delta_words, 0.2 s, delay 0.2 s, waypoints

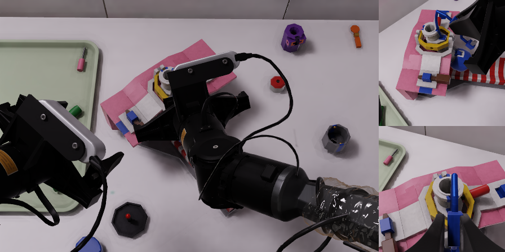R -21 658 362, -21 61 76, 95 -4 30, 11. L -140 574 263, 49 61 62, 74 9 -67, 97. Camera 864, -1 90 43, 100 1 0

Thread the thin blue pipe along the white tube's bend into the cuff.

R right 3 down 20 away 3 tipnear 10 ccw 4 tipright 3 close 11 L up 1 tipnear 1 ccw 1 open 2
